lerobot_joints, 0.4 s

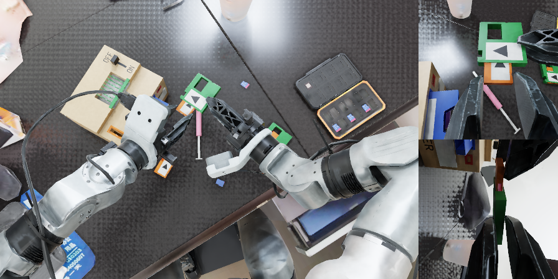R joints -62 -64 107 -29 0 46 -51, 316 -110 129, 90 42 -10, 6 12 99, 8. L joints -64 48 -66 -12 -78 24 8, 316 -53 128, 44 -77 -47, -83 -54 11, 25. Camera 142 -47 720, 19 -6 -98, -35 -94 -1
{"right_j1.pos": -61.6, "right_j2.pos": -64.5, "right_j3.pos": 107.5, "right_j4.pos": -29.2, "right_j5.pos": -0.5, "right_j6.pos": 45.7, "right_j7.pos": -51.2, "right_grip.pos": 10, "left_j1.pos": -64.3, "left_j2.pos": 47.8, "left_j3.pos": -66.4, "left_j4.pos": -12.3, "left_j5.pos": -78.1, "left_j6.pos": 24.4, "left_j7.pos": 8.3, "left_grip.pos": 30}

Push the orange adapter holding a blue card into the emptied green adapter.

{"right_j1.pos": -61.5, "right_j2.pos": -64.5, "right_j3.pos": 107.5, "right_j4.pos": -29.2, "right_j5.pos": -0.5, "right_j6.pos": 45.6, "right_j7.pos": -51.2, "right_grip.pos": 0, "left_j1.pos": -65.0, "left_j2.pos": 46.2, "left_j3.pos": -66.6, "left_j4.pos": -10.7, "left_j5.pos": -78.1, "left_j6.pos": 24.7, "left_j7.pos": 8.4, "left_grip.pos": 0}
